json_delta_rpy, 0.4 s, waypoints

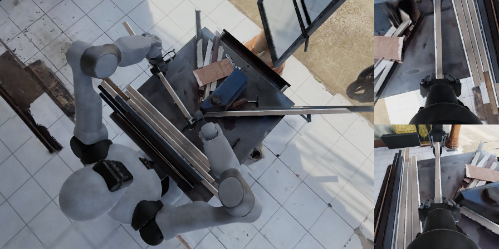R 416 75 49, 8 56 -83, 99 -16 -1, 28. L 459 350 53, -1 -8 -100, -99 15 0, 28. Camera 222 -126 1219, 13 15 -98, 74 -67 0

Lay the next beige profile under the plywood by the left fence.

{"right": {"position": {"x": 35.5, "y": 70.7, "z": -0.3}, "rotation": {"roll": 1.7, "pitch": -0.6, "yaw": -13.1}, "grip": 0.00}, "left": {"position": {"x": 97.5, "y": 52.5, "z": -1.0}, "rotation": {"roll": 13.4, "pitch": -2.4, "yaw": -13.4}, "grip": 0.00}}
